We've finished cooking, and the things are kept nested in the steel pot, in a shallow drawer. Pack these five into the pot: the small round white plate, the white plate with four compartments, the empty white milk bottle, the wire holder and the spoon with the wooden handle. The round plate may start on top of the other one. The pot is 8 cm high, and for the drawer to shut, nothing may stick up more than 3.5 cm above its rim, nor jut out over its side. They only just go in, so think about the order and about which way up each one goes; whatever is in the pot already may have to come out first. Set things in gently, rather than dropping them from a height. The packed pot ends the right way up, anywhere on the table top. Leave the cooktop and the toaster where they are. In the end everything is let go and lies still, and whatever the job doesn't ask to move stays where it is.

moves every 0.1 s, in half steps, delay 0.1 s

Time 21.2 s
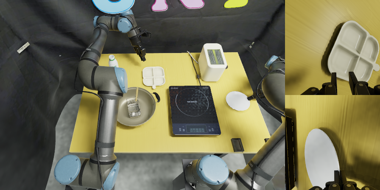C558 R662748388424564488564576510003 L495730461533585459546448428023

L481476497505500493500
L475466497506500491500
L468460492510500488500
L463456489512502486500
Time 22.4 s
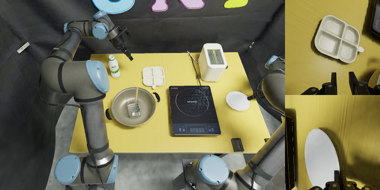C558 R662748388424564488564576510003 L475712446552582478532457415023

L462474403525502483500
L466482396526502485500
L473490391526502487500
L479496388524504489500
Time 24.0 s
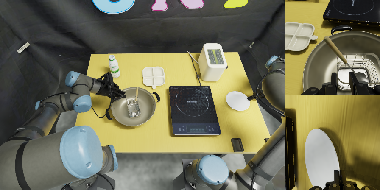C558 R662748388424564488564576510003 L467716381569571515522499402023

hold
hold
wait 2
R479478508500494502497
R423424525499478504497
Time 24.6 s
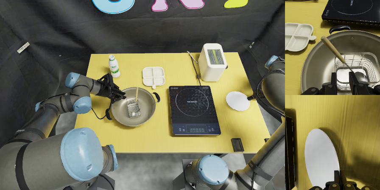C558 R662748388424564488564577510003 L467716380569571515521500402023

R347350541497458507497
R279288537497438507497
R341348518499456504497
R326336494497450507497
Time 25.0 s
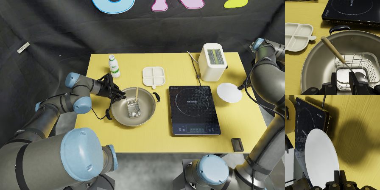C558 R634722394428561467556579525003 L467716380569571515521500402023

R311318466494446509497
R331340469495450507497
R361362451497458505497
R381380443497462505497
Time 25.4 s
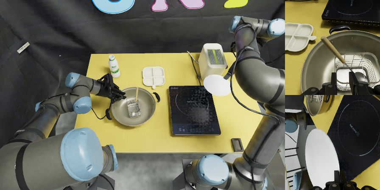C558 R605694390439557445543582537003 L467716380569571515521500402023

R379376439495460507497
R449444469498482502497
R490486492
hold
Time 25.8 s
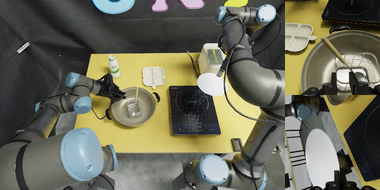C558 R589678382448554434534584543003 L467716380569571515521500402023

hold
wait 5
R488514523
R453552586504506497497
R402604669507514493497
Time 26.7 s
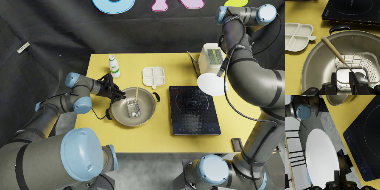C558 R588679384448555434534584543003 L467716380569571515521500402023

R344652733509522492497
R384610662505514495497
R358624665506514497497
R328640669506516499497
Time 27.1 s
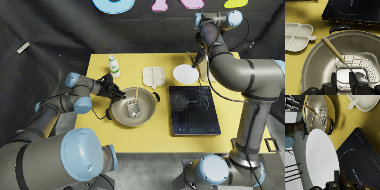C558 R567699416444559442541580543003 L467716380569571515521500402023

R344624647504516499497
R352612613500512502497
R364600591501510504497
R358600590501510504497
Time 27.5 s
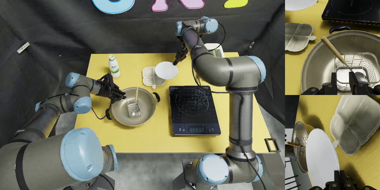C558 R539721441440561449545579541003 L467716380569571515521500402023

R433546535
R481514510
R498504500
hold
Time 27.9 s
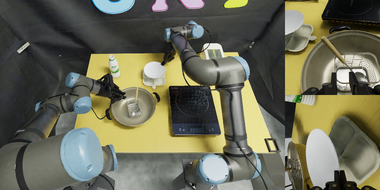C558 R526730449437560451546580539003 L467716380569571515521500402023

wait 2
R498512500502500498497
R498518498504500497497
R498524498505500495497
R498516498505500495497
R498508500
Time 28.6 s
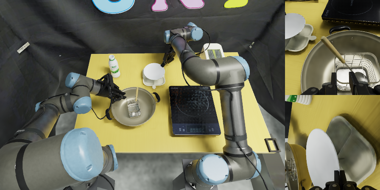C558 R526734449438562452547578541003 L467716380569571515521500402023

R498506498
R498506500502500498497
R498512500503500495497
R500510500
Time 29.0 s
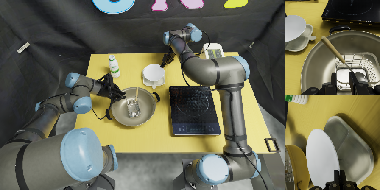C558 R526736449439564453549577542003 L467716380569571515521500402023

R500508498
R498506500502500498497
R498506500
R498504500
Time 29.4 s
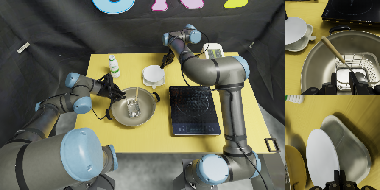C558 R526738449441566454550575542003 L467716380569571515521500402023

R500504498502498500497
R500504500
R500502500
R500502500
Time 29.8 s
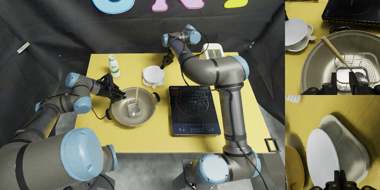C558 R525739449441566454550575543003 L467716380569571515521500402023

R500504500
R500504500
R500504500
R500506500
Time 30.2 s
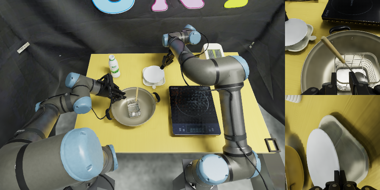C558 R525740449441566454550575543003 L467716380569571515521500402023

R500508500
R500508500
R500508498
R500508498
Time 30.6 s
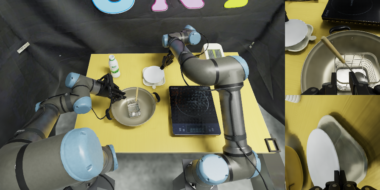C558 R525741449441566454550575543003 L467716380569571515521500402023

R500508498
hold
hold
hold
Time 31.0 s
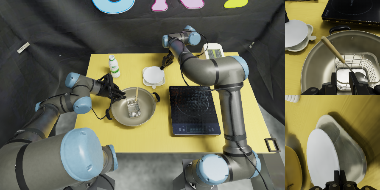C558 R525742449441566454550575543003 L467716380569571515521500402023

hold
R500500500500500500519
R500500500500500500519
R500500500500500500519
R500500500500500500508
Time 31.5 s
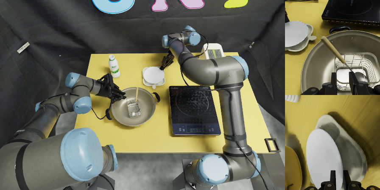C558 R525742449441566454550575543018 L467716380569571515521500402023

hold
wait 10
R501496504505496495500
R501484516513486483500
R502464534525476471500
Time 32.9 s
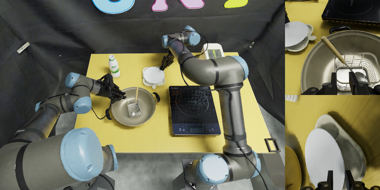C558 R526742449443568454551573545022 L467716380569571515521500402023

R503442550534470463500
R506436554534472465500
R504448542526480475500
R502470522514490487500
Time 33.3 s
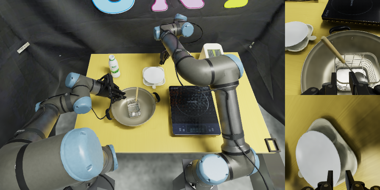C558 R526734457467586461555552566022 L467716380569571515521500402023

R501488506503498495500
R498492502
R500494500
hold
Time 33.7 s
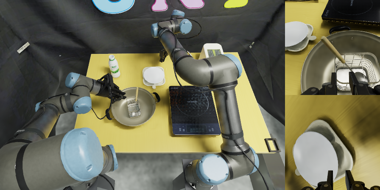C558 R527731459471588463555547569022 L467716380569571515521500402023

hold
R500496502
R500496502
hold
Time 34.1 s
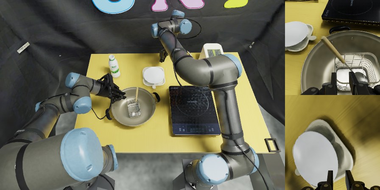C558 R527731459471588463555547569022 L467716380569571515521500402023

hold
hold
R500510500 L505510505500500500506
R500522500 L512520510500500500506
R500526502 L514524510500500500505
